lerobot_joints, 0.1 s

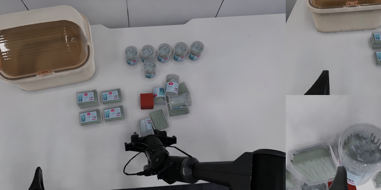R joints 70 112 -50 -72 31 -49, 222 6 64, 54 16 -83, -7 99 15, 66. L joints 0 1 -29 5 63 -3, 111 325 286, 85 9 -53, 8 -100 -3, 99. Camera 85 28 845, 34 -3 -94, -9 -100 0
{"right_j1.pos": 69.8, "right_j2.pos": 111.7, "right_j3.pos": -50.0, "right_j4.pos": -72.4, "right_j5.pos": 30.9, "right_j6.pos": -49.1, "right_grip.pos": 66, "left_j1.pos": 0.0, "left_j2.pos": 1.1, "left_j3.pos": -28.9, "left_j4.pos": 4.8, "left_j5.pos": 62.9, "left_j6.pos": -2.7, "left_grip.pos": 100}

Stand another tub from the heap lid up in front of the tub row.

{"right_j1.pos": 68.6, "right_j2.pos": 113.2, "right_j3.pos": -50.1, "right_j4.pos": -75.4, "right_j5.pos": 30.2, "right_j6.pos": -46.3, "right_grip.pos": 66, "left_j1.pos": 0.0, "left_j2.pos": 1.1, "left_j3.pos": -28.9, "left_j4.pos": 4.8, "left_j5.pos": 62.9, "left_j6.pos": -2.7, "left_grip.pos": 100}
